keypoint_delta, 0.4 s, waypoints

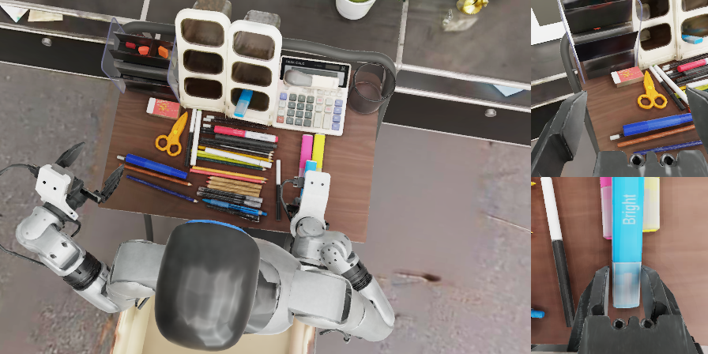R 95 997 115, 3 85 53, 99 6 -15, 27. L -300 844 179, 48 28 84, 87 -3 -49, 84. Camera 1014, 1 99 17, 100 -1 0

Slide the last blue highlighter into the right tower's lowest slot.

R500500500509500499493499501 L500500500
